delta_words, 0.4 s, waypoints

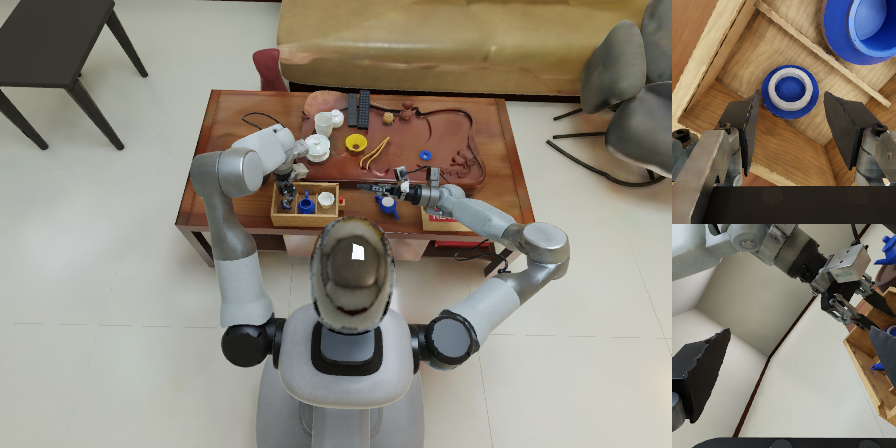R 80 972 646, -99 -15 6, -9 82 57, 85. L -167 1119 689, -4 100 -2, 55 1 -84, 41. Camera 1176, 1 88 47, 100 -1 0

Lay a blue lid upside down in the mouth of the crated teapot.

R right 0 open 1 L left 2 down 23 near 2 tipaway 0 open 1
